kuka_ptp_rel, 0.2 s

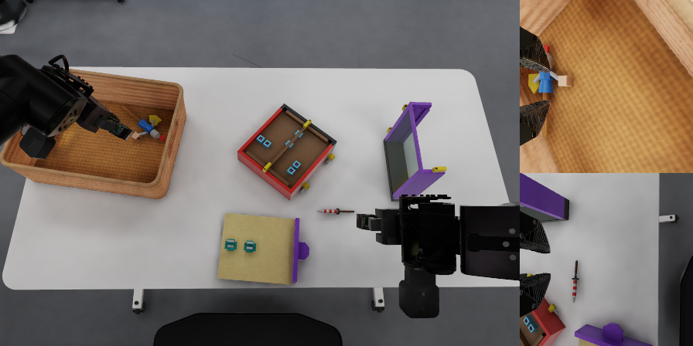R joints -103 -77 120 -135 46 -23 61, 354 -242 157, 34 1 -94, -4 100 0, 25. L joints -81 42 -93 -63 -123 -49 30, 592 317 72, 26 -21 -94, 65 76 1, 35. Camera 146 -6 872, 39 -1 -92, 2 -100 2

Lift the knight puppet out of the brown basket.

R: GRIP(25.1)
L: PTP_REL {A1 -0.01, A2 0.07, A3 0.00, A4 -0.14, A5 0.06, A6 -0.02, A7 -0.08}
L: GRIP(35.9)
